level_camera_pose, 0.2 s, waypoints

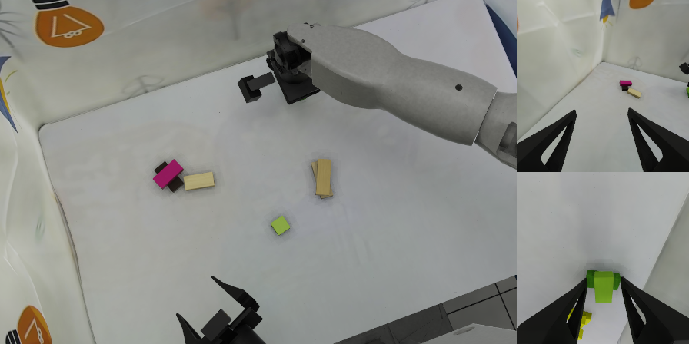R 62 1221 393, 0 100 0, -40 0 91, 53. L -100 1079 -21, -67 37 65, 70 0 72, 80. Camera 1251, 0 98 18, 100 0 0
R515805348500600500460500591053 L475770245433537565570500572080

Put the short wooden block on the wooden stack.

R515800347499600500460499592054 L474770244433537565570500572080
